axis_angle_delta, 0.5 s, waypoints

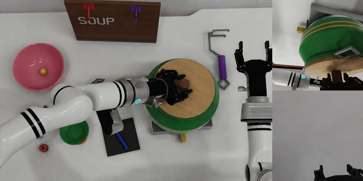R 493 -311 176, 99 -4 12, -5 -100 7, 62. L 395 -120 173, 27 -78 -56, 94 33 -1, 38. Camera 99 11 1040, 31 -1 -95, -4 -100 0

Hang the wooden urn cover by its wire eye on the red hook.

left position: -0.1 -0.2 0.1; rotation: 0.01 -0.70 -0.71 0.7; gripper: 3.1
